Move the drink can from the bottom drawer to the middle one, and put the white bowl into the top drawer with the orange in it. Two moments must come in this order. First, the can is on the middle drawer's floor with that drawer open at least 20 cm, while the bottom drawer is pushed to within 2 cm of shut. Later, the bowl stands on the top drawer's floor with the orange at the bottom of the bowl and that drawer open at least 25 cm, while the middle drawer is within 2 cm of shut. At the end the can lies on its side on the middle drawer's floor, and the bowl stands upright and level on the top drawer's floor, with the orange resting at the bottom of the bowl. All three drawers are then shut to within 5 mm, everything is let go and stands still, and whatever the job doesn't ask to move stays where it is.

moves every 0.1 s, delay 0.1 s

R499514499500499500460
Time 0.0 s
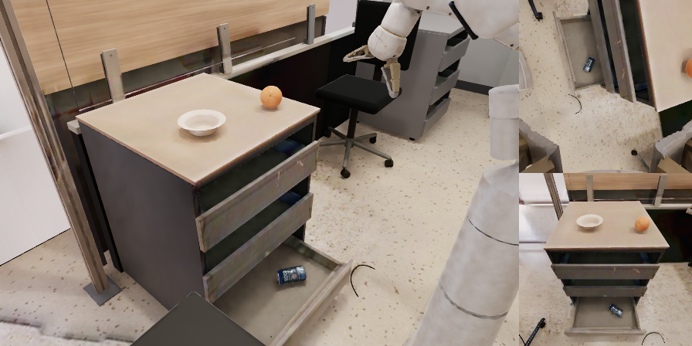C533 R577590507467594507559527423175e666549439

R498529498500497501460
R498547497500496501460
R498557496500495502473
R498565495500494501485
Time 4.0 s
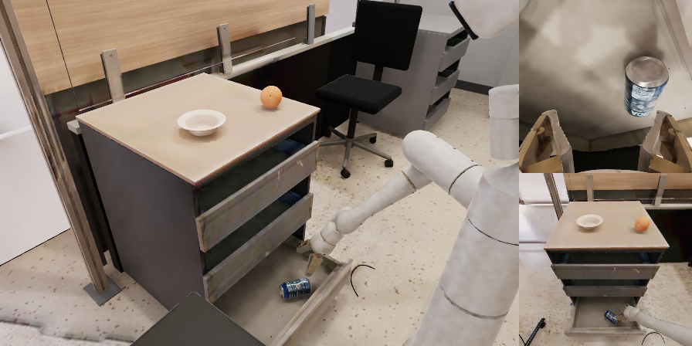C533 R545783508443582491483499598115e637648507

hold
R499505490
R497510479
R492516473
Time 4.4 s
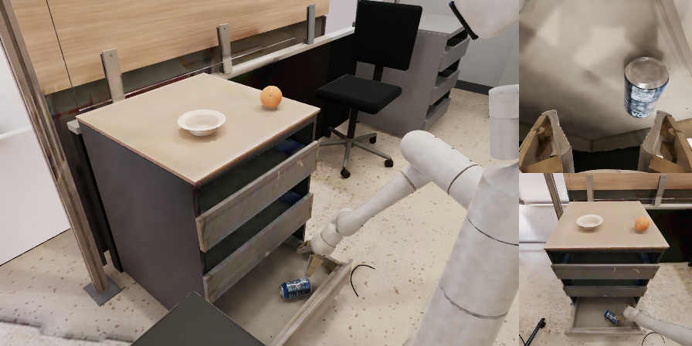C533 R545784505444582492483498599115e636651507

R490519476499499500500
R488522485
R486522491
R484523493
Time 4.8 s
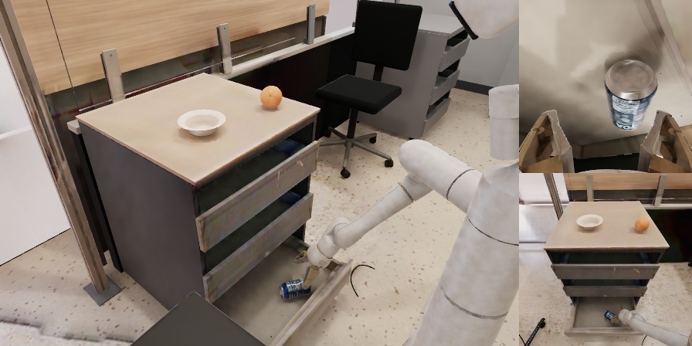C533 R540793499444582491482499598115e635660506

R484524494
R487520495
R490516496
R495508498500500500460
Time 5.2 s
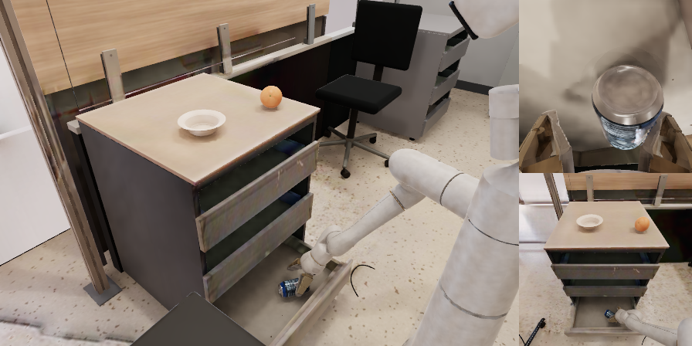C533 R535800497444582490482499598116e629667506

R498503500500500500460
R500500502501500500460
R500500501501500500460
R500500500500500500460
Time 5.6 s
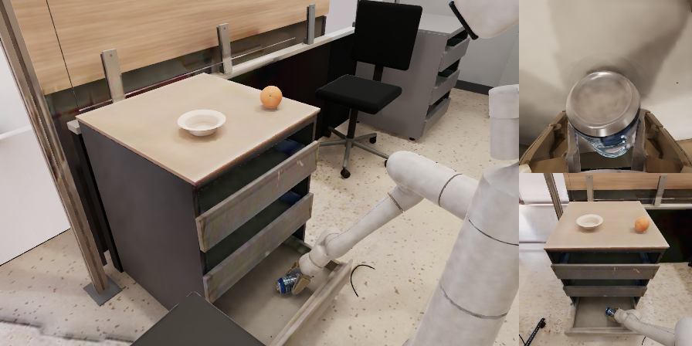C533 R534801497444582491481498598068e628668505

R500500500499500500460
R500500500499500500460
R501500500500500500460
hold
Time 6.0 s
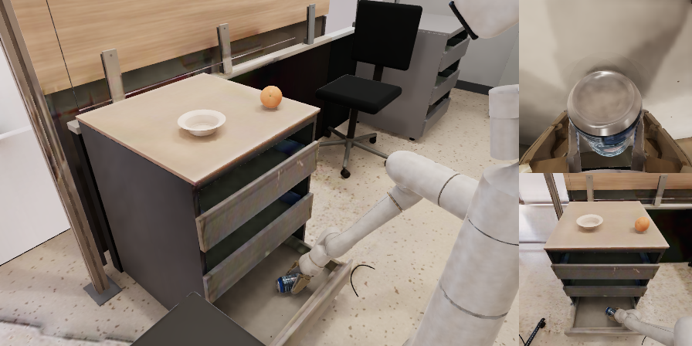C533 R534801497443582490482499598068e628668505

hold
hold
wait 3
R503489497
R505477495
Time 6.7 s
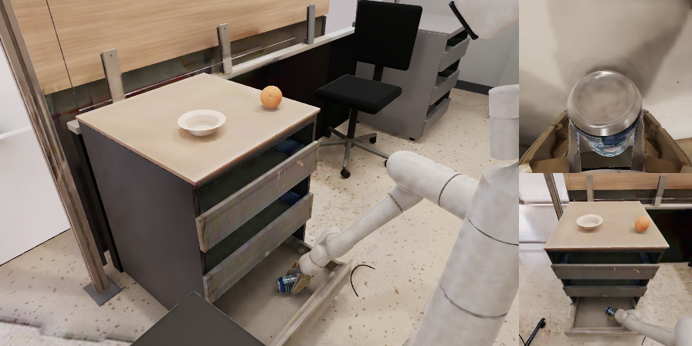C533 R535801496444583490481499598068e630666505

R505463496
R504456498
R505457498
R505459499
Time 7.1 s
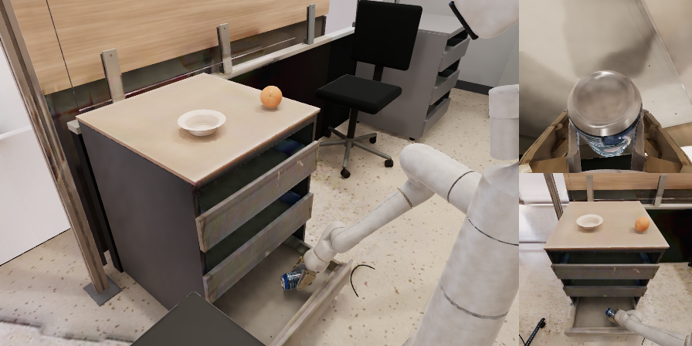C533 R539787492444583490482500598068e639660506

R503468499
R501475501
R498486501
R497492502
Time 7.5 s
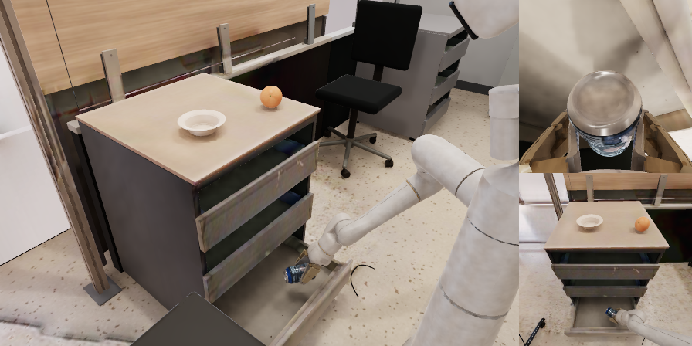C533 R541779492444582490482499598068e644654505

R497496501
R497496502
R496496502
R496496502
R496496502
R497496501
R497497501
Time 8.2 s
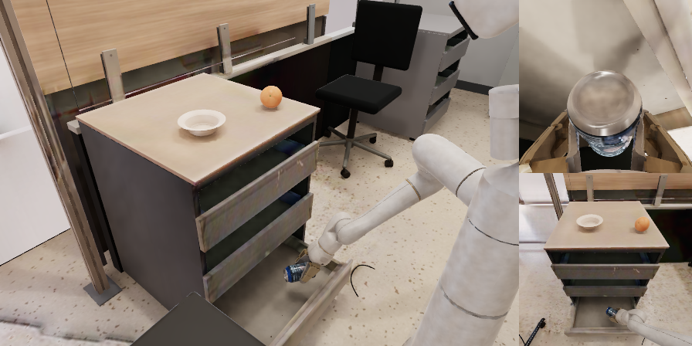C533 R540778492444582490482499598068e645652505

R498498501
R498498501
R498498501
R499499500
hold
R502485501
R505472501499502500490
R508454503499503501490
R511443503499504501490
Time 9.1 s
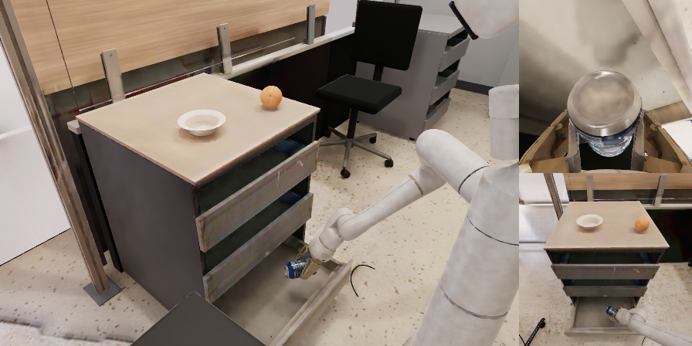C533 R542768491443582490484501599068e649644504

R513435504499504501490
R513433505499504501490
R513432505500505501490
R513431505500505501490
